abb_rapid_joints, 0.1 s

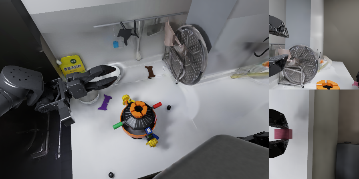R joints -119 -130 120 -145 62 -69 50, 212 -370 70, 34 1 -94, -4 100 0, 26. L joints -118 42 -141 -74 -12 -54 47, 513 61 338, 14 -99 0, 0 0 -100, 43. Camera 143 81 766, 54 -15 -83, -26 -97 0
T_ROB_R: MoveAbsJ [-118.8,-129.7,120.4,-144.8,62.5,-68.8,49.8], vmax, fine, tool0;
T_ROB_R: g_MoveTo 25.5;
T_ROB_L: MoveAbsJ [-117.9,42.0,-141.4,-74.1,-12.3,-53.6,47.5], vmax, fine, tool0;
T_ROB_L: g_MoveTo 42.6;

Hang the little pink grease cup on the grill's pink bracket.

T_ROB_R: MoveAbsJ [-117.9,-126.0,118.5,-145.1,54.6,-66.1,55.7], vmax, fine, tool0;
T_ROB_R: g_MoveTo 0.0;
T_ROB_L: MoveAbsJ [-117.9,41.9,-141.3,-74.0,-12.4,-53.7,47.6], vmax, fine, tool0;
T_ROB_L: g_MoveTo 42.5;
